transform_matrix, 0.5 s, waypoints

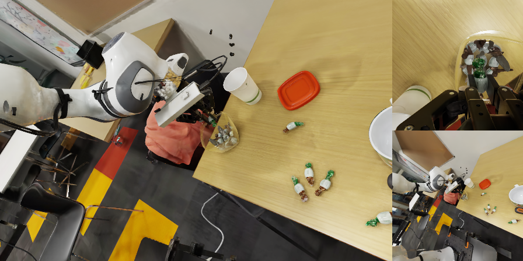R 565 12 124, -1 2 -100, -55 83 2, 19. Camera 229 -514 604, 37 71 -60, 26 -70 -67
matrix: -0.834 -0.552 -0.012 0.565 -0.552 0.834 0.016 0.012 0.001 0.020 -1.000 0.124; gripper: 0.019

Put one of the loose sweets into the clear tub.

matrix: -0.848 -0.530 -0.007 0.556 -0.530 0.848 -0.001 0.033 0.006 0.003 -1.000 0.116; gripper: 0.000
